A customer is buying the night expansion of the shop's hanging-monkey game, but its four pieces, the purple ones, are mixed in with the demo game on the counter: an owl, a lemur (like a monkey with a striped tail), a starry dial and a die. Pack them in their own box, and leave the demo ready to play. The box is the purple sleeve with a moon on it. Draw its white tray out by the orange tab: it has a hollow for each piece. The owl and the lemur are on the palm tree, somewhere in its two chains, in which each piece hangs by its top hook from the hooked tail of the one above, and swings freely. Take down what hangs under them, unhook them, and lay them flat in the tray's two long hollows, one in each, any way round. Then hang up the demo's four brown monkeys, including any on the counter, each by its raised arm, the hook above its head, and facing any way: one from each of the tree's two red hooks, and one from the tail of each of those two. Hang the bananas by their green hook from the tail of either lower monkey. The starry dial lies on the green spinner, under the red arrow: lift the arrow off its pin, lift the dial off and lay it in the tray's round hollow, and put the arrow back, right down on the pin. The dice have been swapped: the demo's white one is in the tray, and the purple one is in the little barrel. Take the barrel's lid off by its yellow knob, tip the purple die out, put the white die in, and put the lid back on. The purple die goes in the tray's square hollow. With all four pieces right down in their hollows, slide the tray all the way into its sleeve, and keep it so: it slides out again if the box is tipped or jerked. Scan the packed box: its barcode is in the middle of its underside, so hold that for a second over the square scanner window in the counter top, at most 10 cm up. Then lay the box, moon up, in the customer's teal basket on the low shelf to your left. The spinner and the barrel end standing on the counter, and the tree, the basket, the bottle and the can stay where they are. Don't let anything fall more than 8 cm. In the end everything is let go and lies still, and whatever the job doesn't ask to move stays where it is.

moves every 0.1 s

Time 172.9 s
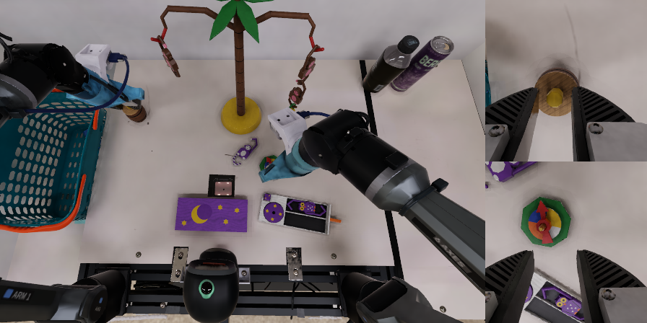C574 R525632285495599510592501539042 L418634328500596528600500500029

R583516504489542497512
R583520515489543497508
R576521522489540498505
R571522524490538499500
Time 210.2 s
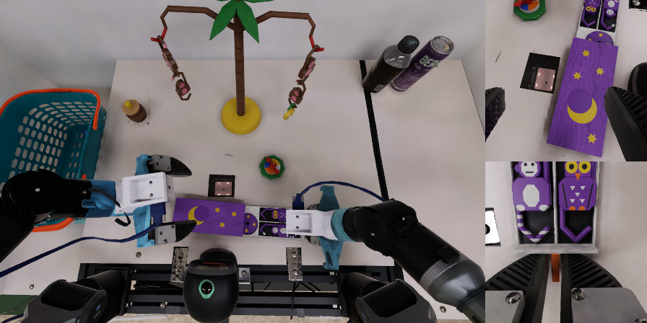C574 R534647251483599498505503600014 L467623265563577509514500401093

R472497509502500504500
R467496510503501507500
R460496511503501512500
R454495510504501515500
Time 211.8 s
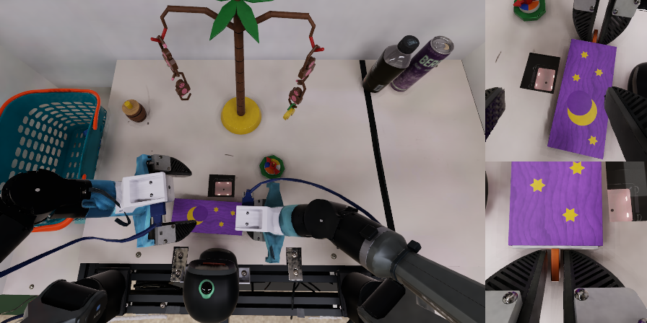C574 R498647254451587501503501600014 L467623265563577509514500401093

R481494506
R481494506
R481494506
R482495505
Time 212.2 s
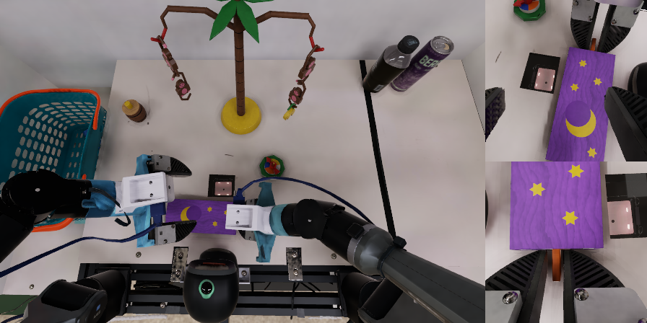C574 R493647254451587501505502600014 L467623265563577509514500401093

R486495505
R491495505
R494495505
R495496505
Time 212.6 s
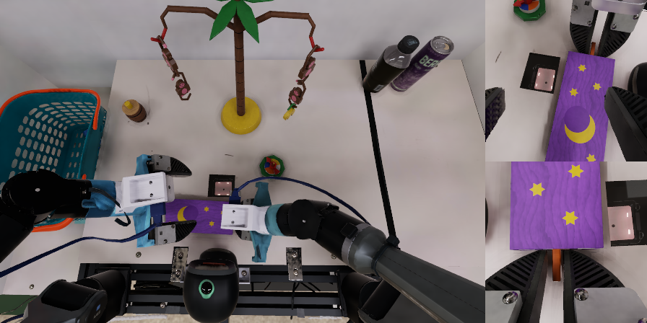C574 R492647254451587501505502600014 L467623265563577509514500401093

R494496505
R495495505
R495496504
R497497503
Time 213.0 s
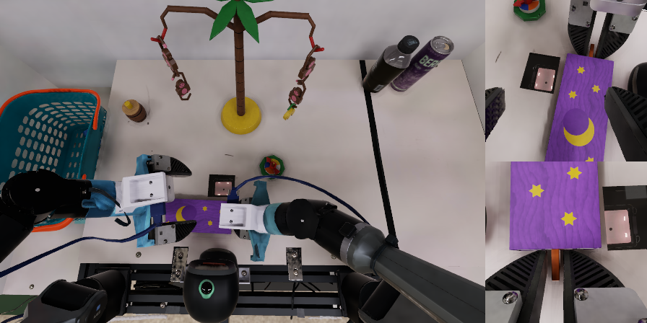C574 R491646255450587502505501600014 L467623265563577509514500401093

R498498502
hold
hold
hold
hold
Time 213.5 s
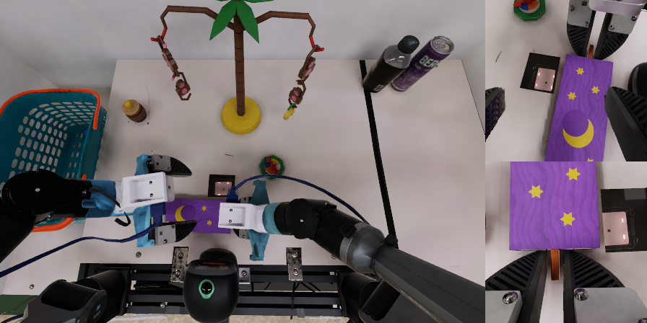C574 R490646256450587502505500600014 L467623265563577509514500401093

R506492500500501500511 L496511495500503508500
R511484501500501500511 L492521489499507515500
R526474506502505499508 L489534484499511524500
R539469511503509497500 L487543483500513529500
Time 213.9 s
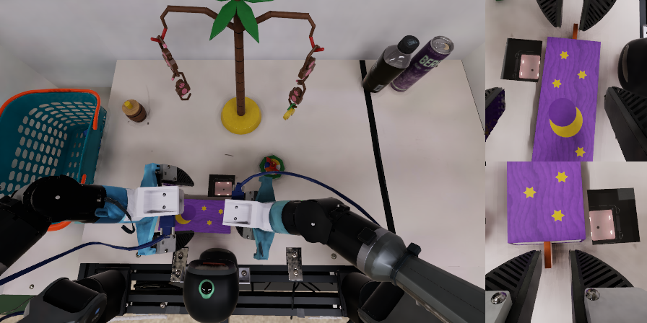C574 R494639259450586507509497600026 L466630259550587500502498400093

R552467515505515495500 L494539488501509523500
R560468517505519493500 L502531495502504515500
R565468516507522492500 L504518500501500507500
R567469516508523491500 L502510502501499504500
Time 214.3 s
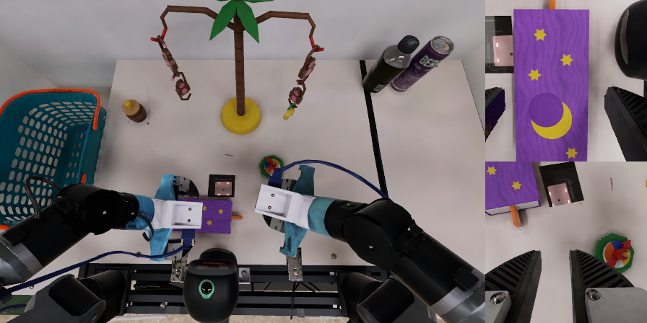C574 R512627266458587525528487595026 L466638255535594497496498400093

R563470514508522491500 L500504504
R559472513508522491500 L500503504
R546477509507518493500 L500503504
R536483506505514494500 L500502505
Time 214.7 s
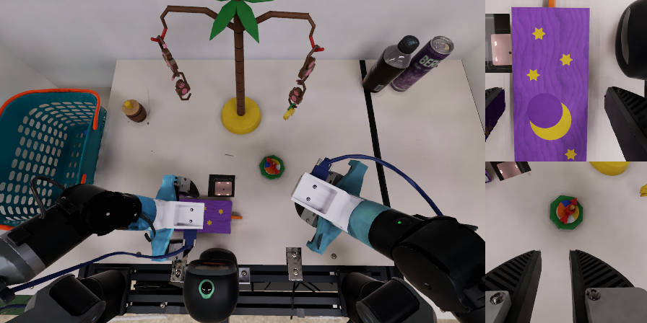C574 R528617270472587542546474585026 L466639255534594497496498400093

R523491503502508496500 L500502504
R513497500500504498500 L500501503
R507500499
R504501498
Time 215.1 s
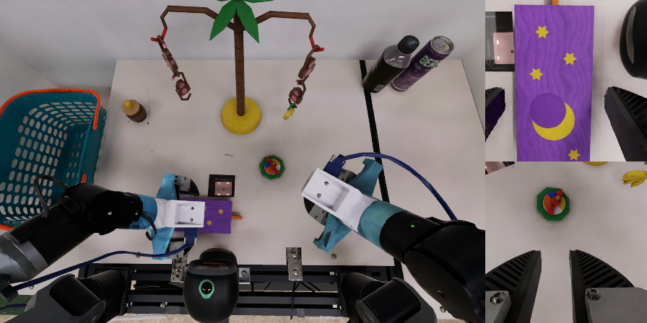C574 R532616271476586544550472582026 L466640256533594498496499400093

R503501497
R503501497
R502501498
R501501499
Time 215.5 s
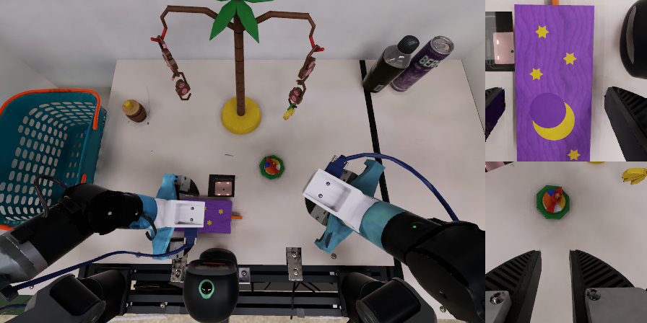C574 R532616271476587544551473582026 L466640256533594498496499400093

hold
hold
L502507502
L504516502
L504520502
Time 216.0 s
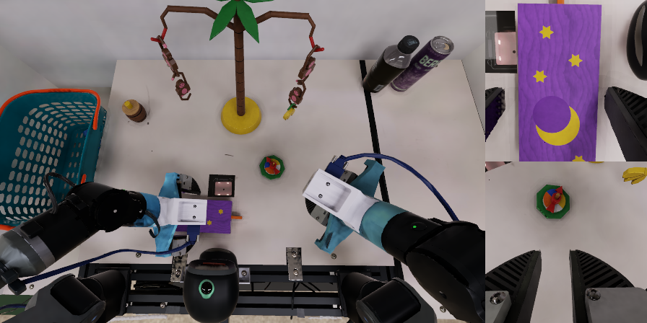C574 R532616271476587544550473582026 L467642257533594499497500400093

L503521498
L502514497
L501508496
L500504496499500499495
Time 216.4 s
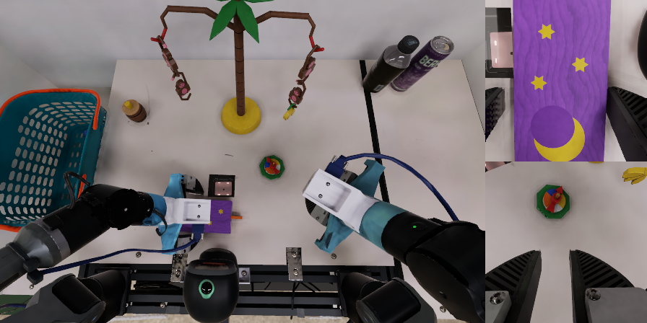C574 R532616271476587544550473582026 L468646258534594499497500400092

L499503495499500499495
L498502495499500500492
L498502496499500500492
L499501497499500500492
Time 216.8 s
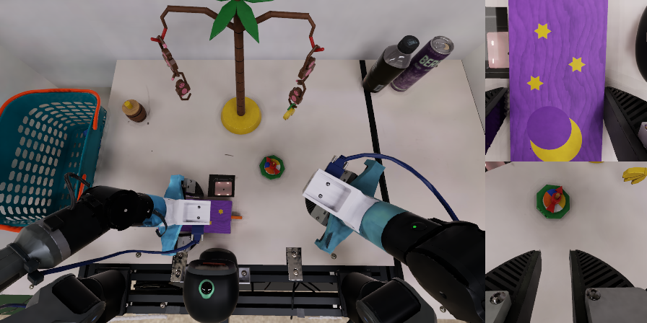C574 R532616271476587544550473582026 L467646257534594498497500400082

L499501498500500500492
L499500499500500500492
L500500500500500500492
L500500500500500500495
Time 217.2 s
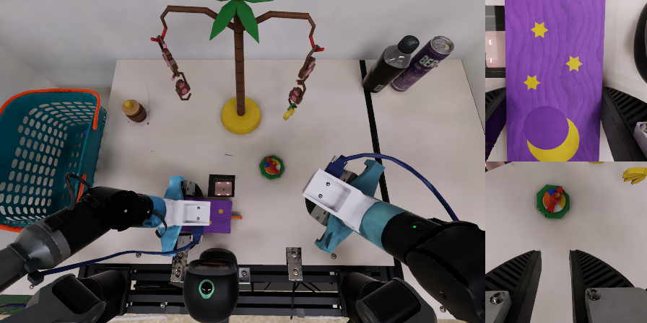C574 R532616271476587544550473582026 L467647257534594498497499400078

L500500500500500500495
L500500500500500500506
hold
hold
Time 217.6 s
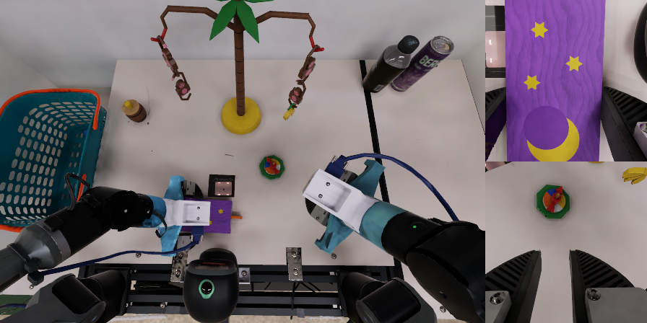C574 R532616271476587544550473582026 L467647257534594498497499400078

hold
L500492500
L500485500
L505475504500498495500
L512467508500497490500
L520472523501498491500
